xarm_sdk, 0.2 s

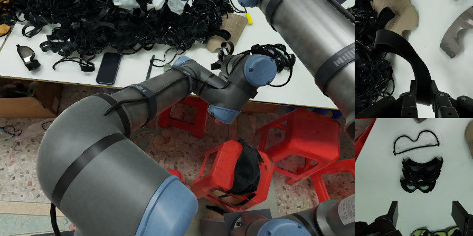R 642 -464 286, 15 -35 -92, 89 45 -3, 70. L 591 -276 141, 66 0 -75, -72 -31 -63, 19. Camera 98 -20 776, 41 -10 -91, -10 -99 6
right.set_servo_cartesian([641.8, -464.2, 285.5, -178.4, 22.5, 117.3])
right.set_gripper_position(676)
left.set_servo_cartesian([591.0, -276.1, 140.9, -140.2, -11.6, -76.2])
left.set_gripper_position(182)

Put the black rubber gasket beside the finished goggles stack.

right.set_servo_cartesian([641.8, -464.0, 285.6, -178.4, 22.4, 117.4])
right.set_gripper_position(679)
left.set_servo_cartesian([583.0, -272.9, 148.5, -136.4, -5.3, -84.3])
left.set_gripper_position(0)
